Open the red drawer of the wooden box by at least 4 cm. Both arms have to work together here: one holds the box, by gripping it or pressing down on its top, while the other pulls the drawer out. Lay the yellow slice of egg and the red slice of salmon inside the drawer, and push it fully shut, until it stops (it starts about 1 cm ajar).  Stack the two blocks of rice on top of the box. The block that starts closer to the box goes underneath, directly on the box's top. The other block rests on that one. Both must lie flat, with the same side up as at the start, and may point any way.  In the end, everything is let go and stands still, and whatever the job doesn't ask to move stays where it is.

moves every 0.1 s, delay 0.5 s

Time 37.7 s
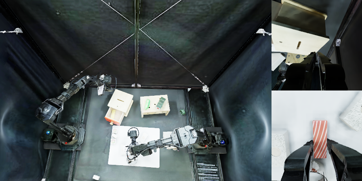C564 R499811289497598519600501509025 L458773384568574502497500600000

R479474521495504508490
R479477523495504507490
R477479525494505508490
R474478531494506509490
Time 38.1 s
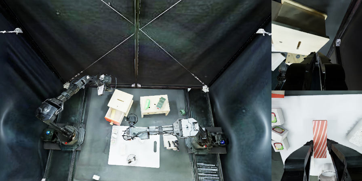C564 R490798306487599509599513495025 L458773384568574502497500600000

R480483526495505507490
R478483526495505507490
R475483526494505507490
R473482529495505507490
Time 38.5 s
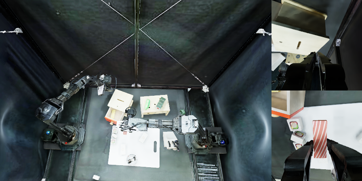C564 R483791314479598503597521487025 L458773384568574502497500600000

R479484527496504506490
R482489522496503506490
R483490519497503506490
R484491516497502505490
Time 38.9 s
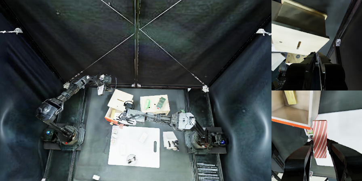C564 R476786323472596499594527479025 L458773384568574502497500600000

R487492515498502505490
R489492513498502504490
R490492511499501504490
R493493509500501503490
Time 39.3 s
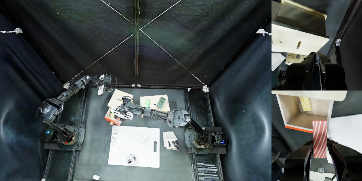C564 R470783331466594495591531471025 L458773384567574502497500600000

R495495508500500503490
R495496508
R496497509
R495497509500500503490
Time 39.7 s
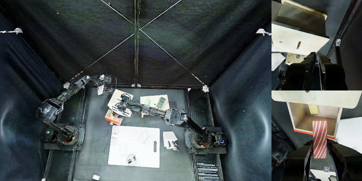C564 R467783334464593493589533468025 L458773384567574502497500600000

R496496507
R496494506501500503490
R496492505501500503490
R496492504501499503490
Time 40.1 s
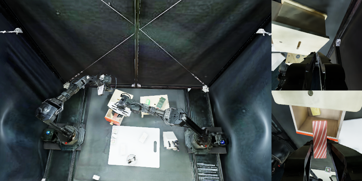C564 R466783336463593493588533467025 L458773384567574502497500600000

R497493505
R497492503
R498493504
R498494503
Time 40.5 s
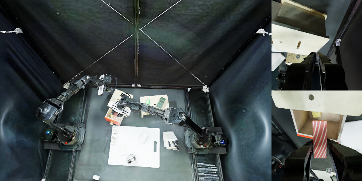C564 R465784337463592492588533466025 L458773384567574502497500600000

R499496500
R500498501
hold
hold
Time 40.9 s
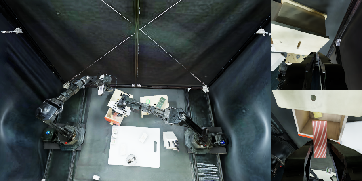C564 R465784338461592493588534467025 L458773384567574502497500600000

hold
R497510500
R493522500
R493524500
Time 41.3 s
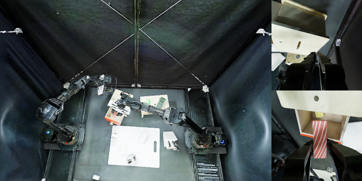C564 R464783338460592493588535467025 L458773384567574502497500600000

R496523500
R498521506504502496490
R500522514509503495490
R500521515510504495490
R501518514509503495490
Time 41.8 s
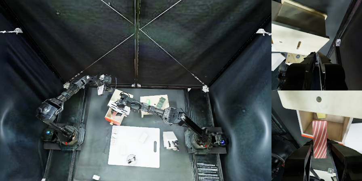C564 R463785339459591493587537467025 L458773384567574502497500600000

R498520511509504496490
R495522506510504496490
R494518501507503497490
R493518496507501497490
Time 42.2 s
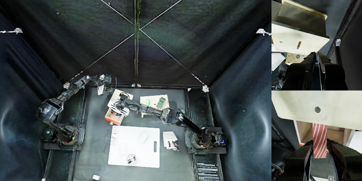C564 R463791342462593499588535468025 L458773384567574502497500600000

R495516499506502497490
R496515499506502497490
R497515500505502497490
R497511499504501498490
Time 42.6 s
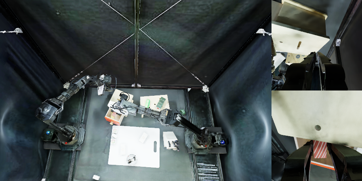C564 R463796347467594511588535467025 L458773384567574502497500600000

R499511500503501498490
R498509500503502498490
R498511500504502498490
R498512499504502498490
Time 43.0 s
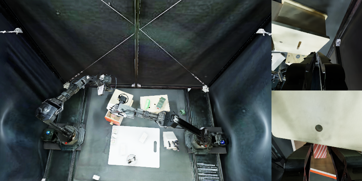C564 R461800347470594517588535468025 L458773384567574502497500600000

R498510499504501498490
R498508498
R498505496
R499503496500501499514
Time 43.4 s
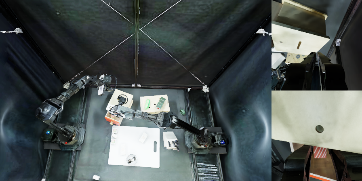C564 R460802347471593521588534468025 L458773384567574502497500600000

R500504497500501499508
R499505496500500499505
R499502496
R499502496
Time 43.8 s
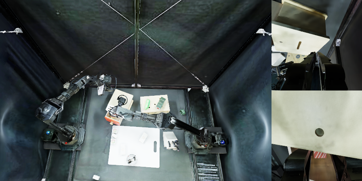C564 R460804348473593524588534468025 L458773384567574502497500600000

R500501498
hold
hold
hold
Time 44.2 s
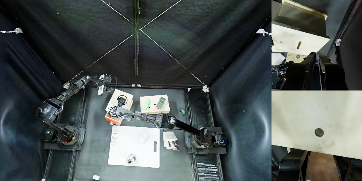C564 R460805348473593524588534467033 L458773384567574502497500600000

hold
R504487497 L510508499
R508472494 L521518498
R511458491 L530526496
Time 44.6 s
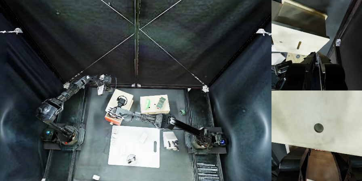C564 R460805347474593524589534468033 L458773384567574502497500600000

R507459492 L524523496
R508458490 L512518498
R510457490 L503515501
R511451489 L500516501
R509461491 L499516499
R504473490501500502500 L499516499
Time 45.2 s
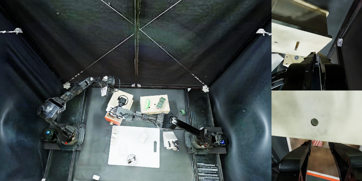C564 R462801346475594524589532467033 L464777384568573503497499600000

R500482490502501502500 L499518499
R493493479504501503487 L498518499
R487500470505501504487 L498515499
R483506463506500505492 L498513499
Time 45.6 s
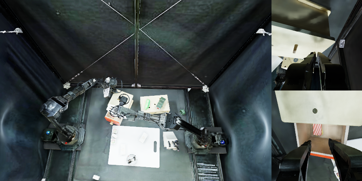C564 R465787343475594524589532467033 L467781384568573503497499600000

R487507470505499504500 L498511498
R487516473505500503489 L497510498
R486522475505501502489 L497510498
R484527474506502502494 L497509498
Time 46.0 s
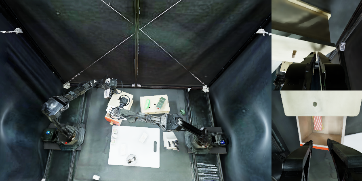C564 R464784339473592528587535466025 L467785384568573503497499600000

R487517478505500502500 L497510497
R490518485504499503500 L497510498
R492520495504500503500 L497509498
R498532508505501503500 L497510498
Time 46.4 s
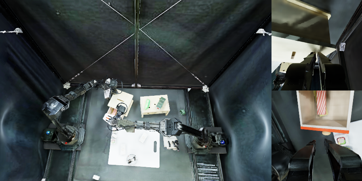C564 R458787328468589533585542467013 L468785384569573503497499600000

R504540515506501502500 L497510497
R504530512504500501500 L497510498
R508511522 L497510497
R513501534 L497510498
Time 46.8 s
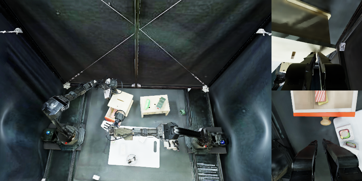C564 R454793321466586538583547469010 L468785384569572503497499600000

R516495545 L497509498
R512489540 L497509498
R512490536 L497509498
R511491532 L497509498
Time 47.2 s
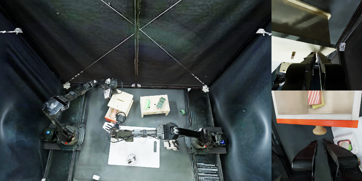C564 R454805324464583543582550471010 L468785384569572503497499600000

R510491527 L497509498
R509490525 L497509498
R508491523 L497509498
R506491516 L497510497
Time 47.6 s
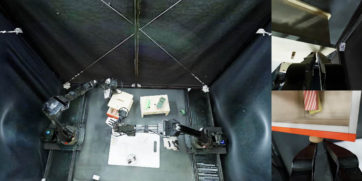C564 R458807334465583543581550470010 L468785384569572503497499600000

R505490515 L497509498
R505492513 L497509498
R505491514 L497509498
R505491514 L498509498
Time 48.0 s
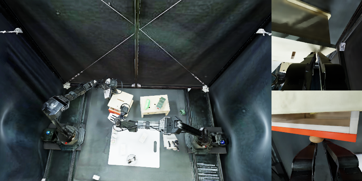C564 R461807341465583543582550471010 L468785384569572503497499600000

R505491514 L497509498
R506492513 L497510498
R505491513 L497509498
R505492512 L497510497
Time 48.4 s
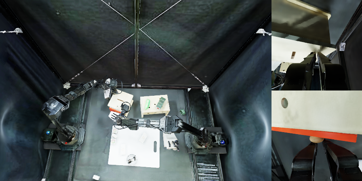C564 R462807344465583543582550471010 L468785384569572503497499600000

R504491509 L497510498
R503492508 L498509498
R503491507 L497509497
R502491506 L497509498
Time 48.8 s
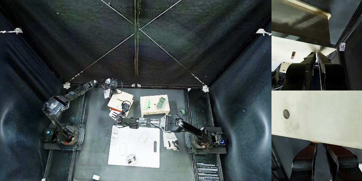C564 R463807346465583543581550471010 L468785384569572503497499600000

R503491507 L498509498
R502493506 L497509498
R502496504 L497510498
R501499502 L497509498
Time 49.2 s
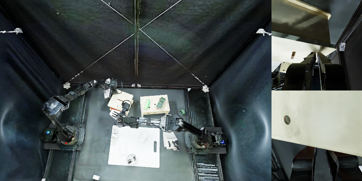C564 R463807347465583543581550470010 L468785384569572503497499600000

L497510497
L497510498
L497509498
L498509498
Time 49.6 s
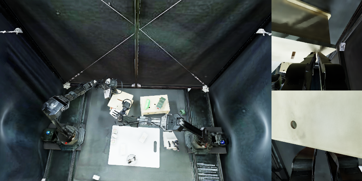C564 R464805348464583543581550470010 L468785384569572503497499600000

R501500503 L498509498
R502500505 L497509498
R503499508 L497509498
R503501507 L497510498
R503500506 L497509498
R503500507 L497509498
R503500507 L497510497
R502500507 L498509498
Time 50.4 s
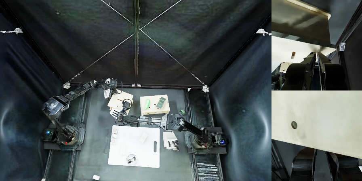C564 R464805348464583543581551471010 L468785384569572503497499600000

R503501507 L497509498
R502500507 L497509498
R502499506 L497509498
R502500506 L497509498
R501499505 L498509498
R502500506 L497509498
R502499505 L497510497
R500499505 L498509497
R501500504 L497509498
R505498496 L497495498
R509496488 L497481497
R518495478500502497507 L497479491500504502500
R523496466500502494507 L499480487503506501500
R525496455500502491505 L500485483503507501500
R517500455500500493500 L500489485503505500500
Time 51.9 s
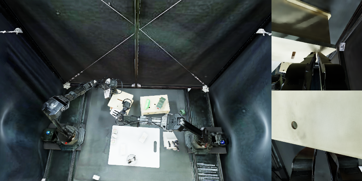C564 R464805348464583543581550471010 L468785384569572503496499600000

R517502450499499492518 L499494476502508501500
R519501446499499491518 L497495469503511502500
R524501443499500489510 L497495462503514503500
R516502449499498491500 L498495470502511502500
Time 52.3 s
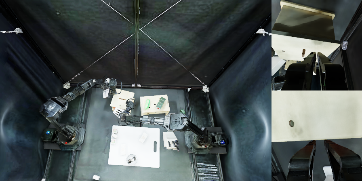C564 R473803348471584546581547465016 L466781381567574500500499600000

R517502449499499491518 L497497469502511502514
R522502448498500490518 L496497466502512502506
R526500445499501489510 L496497461503514503500
R518501450499499492500 L498498469502511502500
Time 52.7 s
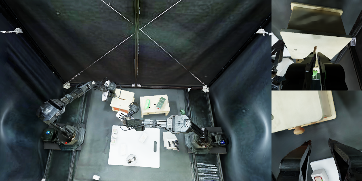C564 R482801341483587547584538461033 L466779373565575496510497599000

R519501450499499491513 L498498469502511502515
R523501450499500490513 L496498468502512503516
R528500446499501488508 L496497462503514503509
R521501451499499491500 L497498469502512502500
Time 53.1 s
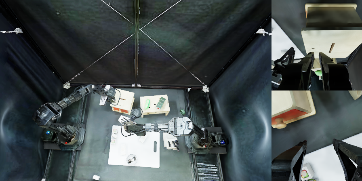C564 R491800332495588547585528456050 L465777362563577489524495597005

R522502451499499491500 L497498470502511502518
R526503451499500490500 L496499468502512503518
R530502448499501488500 L496497462503514503509
R523503453499499490500 L497499469502511503500
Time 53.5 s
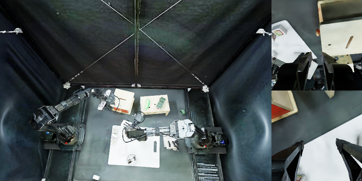C564 R497798324505588546585520452062 L464776353559579484535493593017

R518506461499498493500 L496498470502510503517
R514508469500498495500 L496498470502511504517
R513510471500498495500 L496499468502511503510
R511510472499498495500 L497499472501510503500
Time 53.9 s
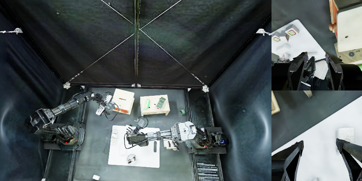C564 R507796313519587545584509447063 L463775340554581477550491586034

R508509473499497496500 L497501482500506502500
R507510476500496497500 L498501486500505502511
R505511478500496498500 L498502487500504502511
R505511478500496498500 L498501487501504502507
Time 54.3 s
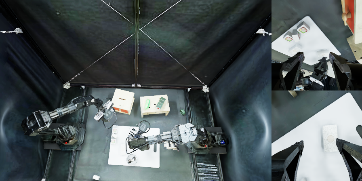C564 R512796308525586544583503445063 L462773330549583473561490579050

R504510478500496498500 L498502488501504502500
R504509478500496498500 L498502491500503502500
R503509478500496499500 L498502492500503502500
R503509479500496498500 L498502492
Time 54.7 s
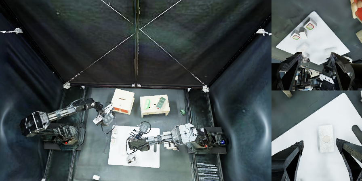C564 R514796306528586543582501443063 L462772322545584470569489572059

R503508478500496498500 L499502492500502502500
R503508482500496498500 L498502492500502502500
R503508490 L499503495
R502507497 L499502497
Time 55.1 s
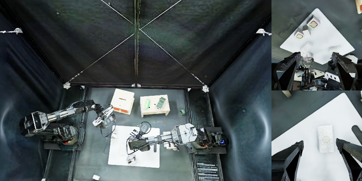C564 R514797306529586543582501443063 L461772319542585469572489569063

R500503500 L499502499
R501502500 L499502499
L499503499
L499503499
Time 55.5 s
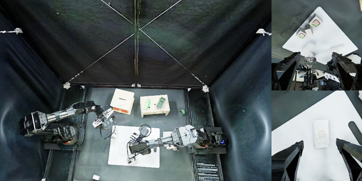C564 R515798301527586544584500446063 L461772316541586468574490567063

L499503499
L500502499
hold
hold
